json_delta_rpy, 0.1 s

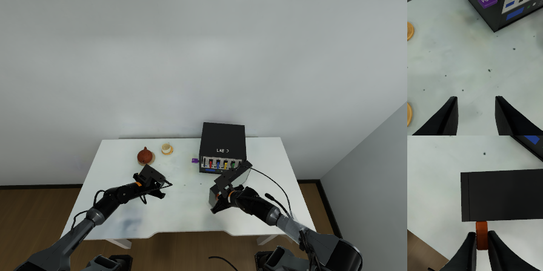R 237 -124 172, 36 28 -89, 60 -80 -1, 10. L 308 146 197, 56 -42 -71, -60 -80 1, 30. Camera -51 -34 945, 64 -2 -77, -3 -100 1

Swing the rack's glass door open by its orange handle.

{"right": {"position": {"x": -5.4, "y": -9.3, "z": -0.1}, "rotation": {"roll": -0.6, "pitch": 0.5, "yaw": 2.6}, "grip": 0.06}}
